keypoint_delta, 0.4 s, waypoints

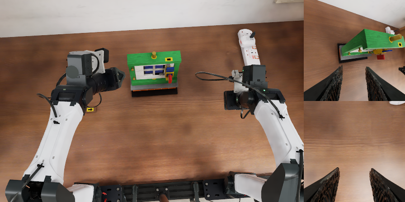R 306 778 301, 5 94 34, 100 -6 3, 53. L -123 677 354, 43 69 58, 88 -47 -9, 39. Camera 909, 0 93 36, 100 1 0

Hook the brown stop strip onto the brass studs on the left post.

R506489505478495499486503506 L471509501476515512475525470
